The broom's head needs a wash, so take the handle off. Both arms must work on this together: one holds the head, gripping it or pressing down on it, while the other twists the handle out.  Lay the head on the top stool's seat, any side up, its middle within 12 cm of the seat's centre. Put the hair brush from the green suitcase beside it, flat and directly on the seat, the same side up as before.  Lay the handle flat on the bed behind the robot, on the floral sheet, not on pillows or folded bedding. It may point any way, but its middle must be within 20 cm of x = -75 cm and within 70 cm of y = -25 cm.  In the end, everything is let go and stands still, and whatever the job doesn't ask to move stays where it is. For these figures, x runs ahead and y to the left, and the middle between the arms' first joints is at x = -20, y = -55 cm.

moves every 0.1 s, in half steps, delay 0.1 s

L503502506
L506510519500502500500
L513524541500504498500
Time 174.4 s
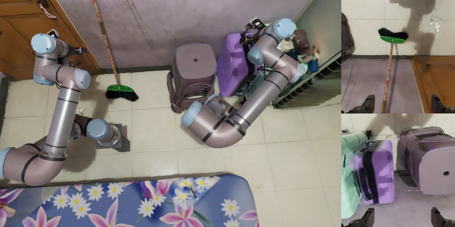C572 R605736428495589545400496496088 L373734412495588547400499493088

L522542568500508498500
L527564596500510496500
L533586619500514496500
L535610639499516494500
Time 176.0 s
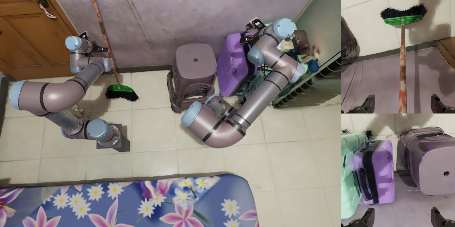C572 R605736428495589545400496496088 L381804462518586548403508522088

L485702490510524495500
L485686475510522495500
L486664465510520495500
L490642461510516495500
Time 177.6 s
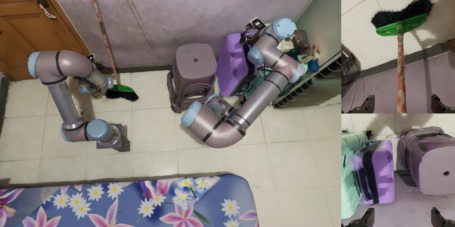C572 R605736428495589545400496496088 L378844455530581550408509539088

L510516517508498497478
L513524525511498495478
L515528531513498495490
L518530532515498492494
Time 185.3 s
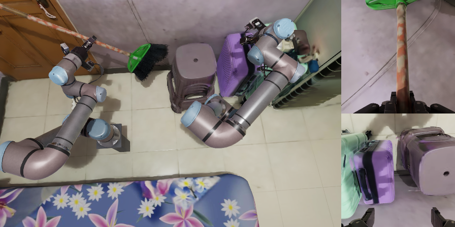C572 R605736428495589545400496496087 L395731432530532590435576495021

L502502502498500498490
L509508505495500494490
L519520510489500487490
L534534514482498480490
L548548519475496473490
L565562523466494465490
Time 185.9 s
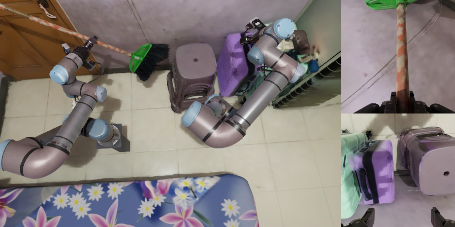C572 R605736428495589545400496496087 L398734434532535588441580489021

L577576524459492460490
L589588522451490457490
L599600521447488454490
L608608516440484452490
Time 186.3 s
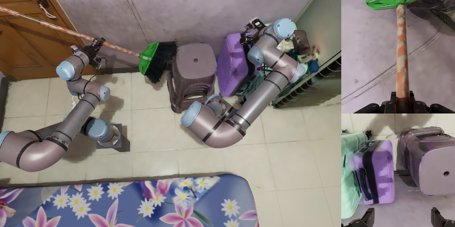C572 R605736428495589545400496496087 L407743436535544583454585474021

L616616512436480451490
L621622503435476453490
L622626497433472455490
L623628489431468459490
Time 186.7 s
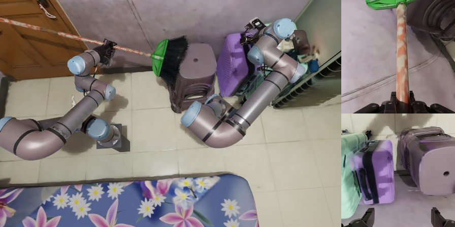C572 R605736428495589545400496496087 L421757437539557572475582449021

L621628481432466463490
L618626473432462467490
L611622466436462471490
L605618462439460474490
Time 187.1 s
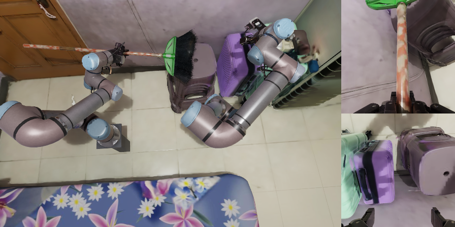C572 R605736428495589545400496496087 L435772435540570560496566425021

L596612459444460480490
L588604456448462484490
L578594457455464489490
L566582461461468492490
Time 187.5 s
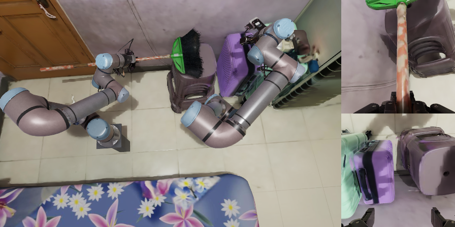C572 R605736428495589545400496496087 L447787430537580547516545412021

L554568464467472494490
L543554471475478497490
L530538479482484498490
L521524486488490499490
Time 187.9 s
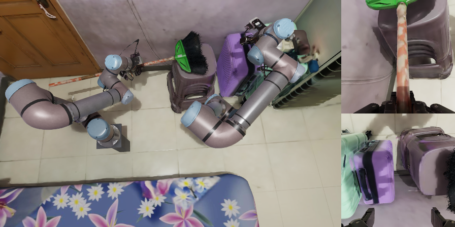C572 R605736428495589545400496496087 L453793426534584542525535410021

L511514493494494499490
L506508495
L504504498
hold
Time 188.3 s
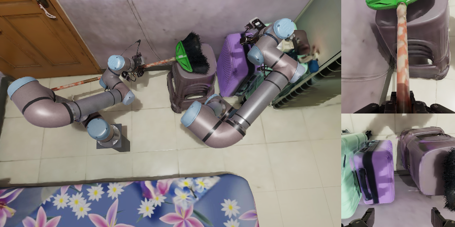C572 R605736428495589545400496496087 L454795425533585540527532409021

hold
R496502502
R481510510494498503500
R460522522489494505500
